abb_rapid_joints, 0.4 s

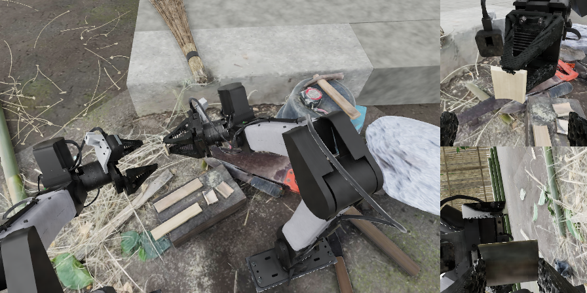R joints 8 89 43 11 -71 60, 311 -8 221, 15 97 -21, -11 -19 -98, 39. L joints 2 82 36 8 73 34, 297 57 227, 25 -95 -17, -96 -26 4, 81. Camera -100 7 795, 53 -18 -83, -32 -95 0
T_ROB_R: MoveAbsJ [7.8,89.4,42.8,10.9,-70.7,60.5], vmax, fine, tool0;
T_ROB_R: g_MoveTo 39.1;
T_ROB_L: MoveAbsJ [2.2,81.8,36.2,7.9,73.0,34.2], vmax, fine, tool0;
T_ROB_L: g_MoveTo 80.7;

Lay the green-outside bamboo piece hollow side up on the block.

T_ROB_R: MoveAbsJ [7.8,88.4,42.1,12.8,-72.4,60.5], vmax, fine, tool0;
T_ROB_R: g_MoveTo 34.8;
T_ROB_L: MoveAbsJ [2.1,82.2,36.9,8.3,72.7,35.3], vmax, fine, tool0;
T_ROB_L: g_MoveTo 81.5;
